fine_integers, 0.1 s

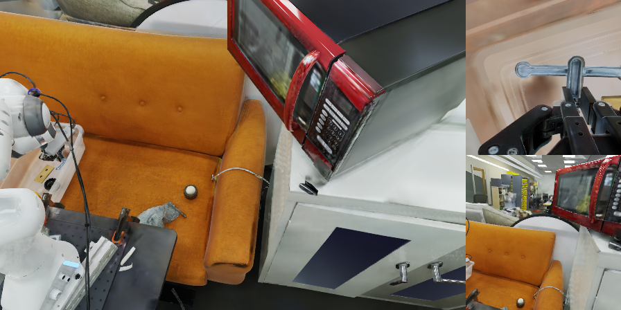R 482 383 95, -5 1 -100, -97 22 5, 13. Camera -107 -520 1339, 51 10 -85, 19 -98 0
48174,38307,9529,19431,-24202,-616,1335

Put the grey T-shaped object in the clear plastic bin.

48377,38560,7766,19767,-24047,-563,313
